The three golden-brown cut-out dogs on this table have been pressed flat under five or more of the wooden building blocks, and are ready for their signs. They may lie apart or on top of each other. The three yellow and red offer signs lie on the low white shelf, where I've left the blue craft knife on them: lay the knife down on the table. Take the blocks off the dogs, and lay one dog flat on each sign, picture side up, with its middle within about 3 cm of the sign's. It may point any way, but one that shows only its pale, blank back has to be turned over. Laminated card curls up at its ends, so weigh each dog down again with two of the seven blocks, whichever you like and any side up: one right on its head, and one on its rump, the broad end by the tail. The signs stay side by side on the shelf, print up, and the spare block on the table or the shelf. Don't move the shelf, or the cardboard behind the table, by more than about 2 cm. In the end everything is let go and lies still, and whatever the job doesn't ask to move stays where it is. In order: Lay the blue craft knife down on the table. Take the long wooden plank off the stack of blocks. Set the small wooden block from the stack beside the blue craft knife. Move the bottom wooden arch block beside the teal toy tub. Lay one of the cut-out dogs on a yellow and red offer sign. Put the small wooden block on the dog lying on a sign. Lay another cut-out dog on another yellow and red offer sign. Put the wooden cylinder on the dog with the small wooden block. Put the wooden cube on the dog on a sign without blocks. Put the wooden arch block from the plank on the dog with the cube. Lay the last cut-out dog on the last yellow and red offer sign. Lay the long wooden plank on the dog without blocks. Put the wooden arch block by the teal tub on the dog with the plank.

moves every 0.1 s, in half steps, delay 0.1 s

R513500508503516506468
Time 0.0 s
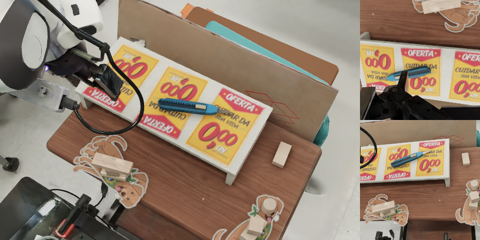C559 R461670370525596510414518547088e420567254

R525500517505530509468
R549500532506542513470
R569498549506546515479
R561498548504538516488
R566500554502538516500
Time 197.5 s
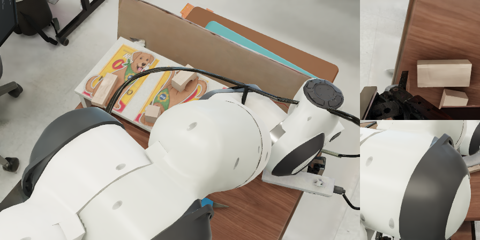C559 R558741358500600500403500526086e482609294

R502502500
hold
hold
hold
R502500498500500500460
R502500498500500500460
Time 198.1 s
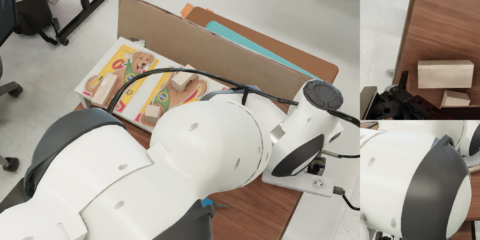C559 R559741358500600500403500526079e482609295

R500500498500500500460
R500500498500500500460
R500500500502500500460
R498500500500500500460
R498500500500500500460
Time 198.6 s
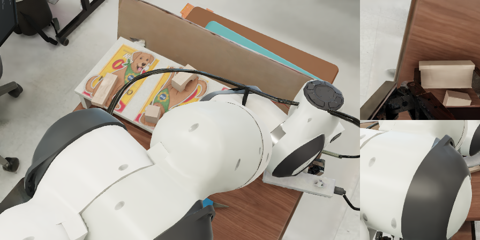C559 R559741357501600500403501526060e482609294

R496500501500500500460
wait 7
R498478498
R498456498
R497410496500494500490
R495370495500490502490
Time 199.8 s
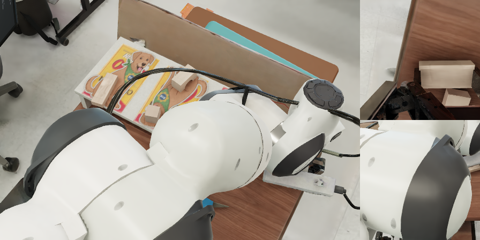C559 R560738359502600501403502525060e481607293

R478342499498484502490
R460330503497482505490
R428352522497480505490
R401378542495478507490
R391424547495480505490
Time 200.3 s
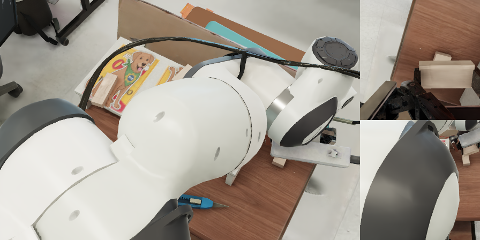C559 R556712365503600503402502517060e475597290

R394460549495482505490
R401482546493486505490
R429492524492492503490
R435492525492492503490
R433488529494492503490
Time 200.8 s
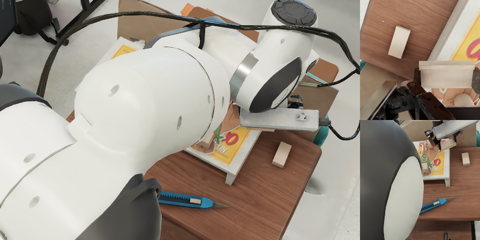C559 R540708376502600503400501508060e469592292

R425486539494492503490
R437486529494494503490
R434486531494492501490
R432486534494492501490
R425488539494492501490
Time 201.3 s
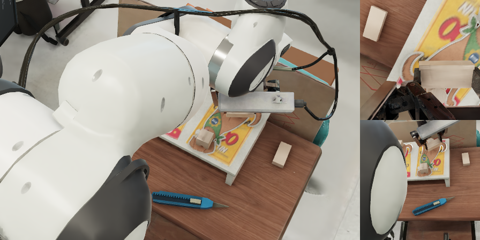C559 R529708385501600503400501502060e466592295

R439488528494494501490
R438488531494494501490
R436490535494492501490
R429490542494492503490
R442490532494494503490
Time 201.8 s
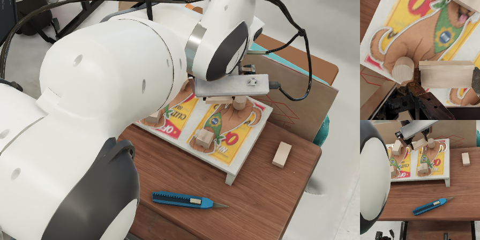C559 R516707395501600503400501496060e462592298

R441492538494494501490
R441492542494492501490
R435492553494490501490
R449494543494494501490
R448496547492494501490
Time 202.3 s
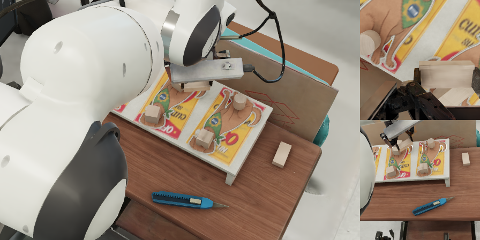C559 R504707403501600504400502490060e459593301

R446498552492492501490
R439498559492492501490
R452498549494494501490
R448498551494494501490
R447498554494492501490
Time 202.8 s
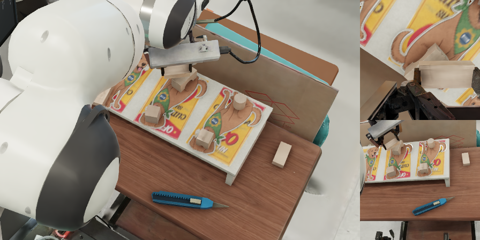C559 R494707411501600503401502486060e456595305

R438496561494492501490
R450496549494494501490
R448502551494494501490
R447510554492492501490
R443514556492492501490
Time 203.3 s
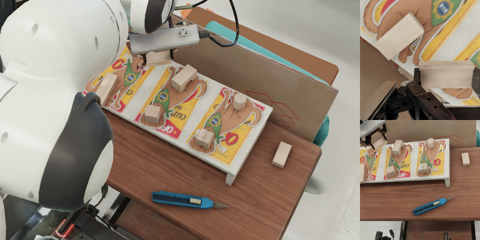C559 R483707420501600504402502480060e454599310

R452512549494494501490
R461524542494494501490
R474530532494494499490
R481532525494494499490
R485530522494496499490
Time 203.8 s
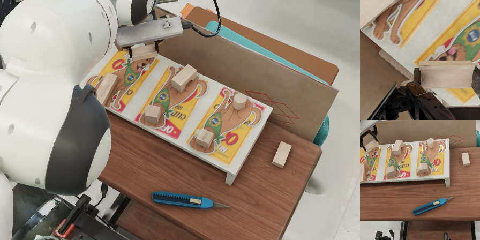C559 R475712427501600503403501476060e452604315

R487524520494496501490
R490516517
R494512515
R497512510
R499514508
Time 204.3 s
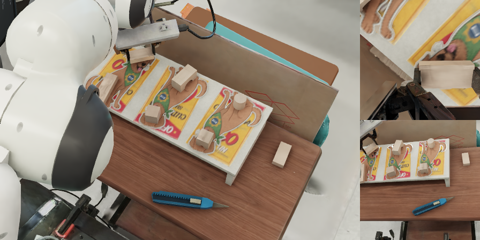C559 R474717429500600502403501474060e452608317

R499516506
R499514506
R499510508
R499504508
R499500510
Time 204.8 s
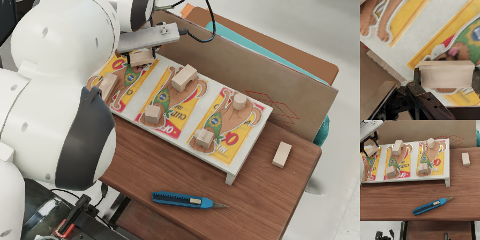C559 R474719429500600501403500474060e453610318

R499498510
R499496508
R497496508
R499498506498498498526
R500500502496500499526
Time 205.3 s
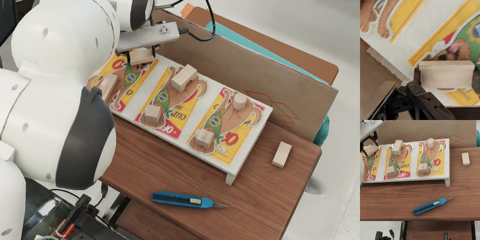C559 R473719430500600502403501474063e452611319

R502500498496500499526
R504500497498500498520
R502500498500500500512
hold
hold
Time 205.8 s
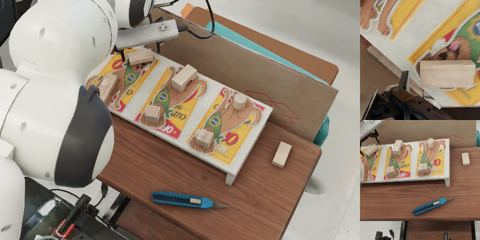C559 R474719430501600501403501474086e451610319

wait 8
R499474496
R499448496
R505406481
R512370466
R520356437
R526356412
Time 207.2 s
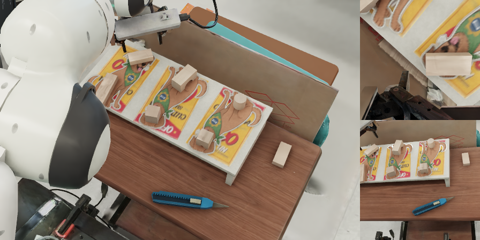C559 R477705430502600502403503474086e451604315

R531374387
R535388372
R520428396
R502460427
R486486457
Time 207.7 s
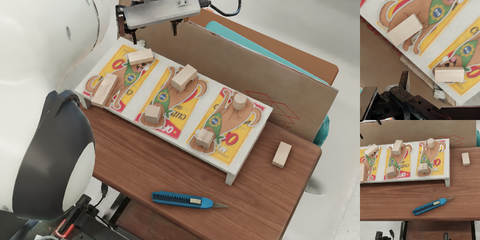C559 R485686414502600502403503475086e451590303

R479500477
R485502490
R496498499
R505494503
R507494505
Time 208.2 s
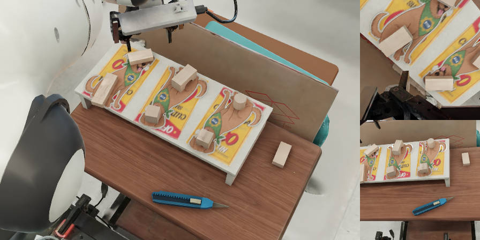C559 R482686411500600500404500474086e450587300

R507496505
R503498506
R501500508
R499500508
R501502506
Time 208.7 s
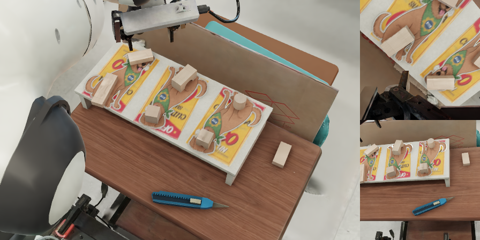C559 R482686411500600501403500474086e450587299

R501502506
R501502504
R501502504
hold
hold
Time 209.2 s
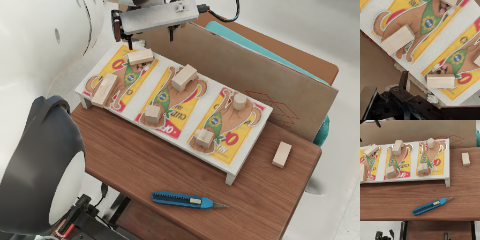C559 R482685411500600501404501474086e450587299

hold
hold
hold
hold
hold
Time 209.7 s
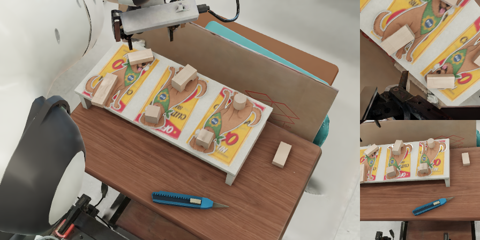C559 R482686411500600501404501474086e450587299

hold
hold
hold
hold
hold
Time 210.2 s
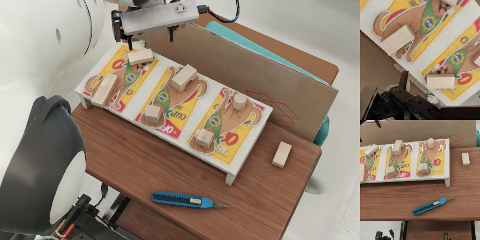C559 R482686411500600501404500474086e450587299

done
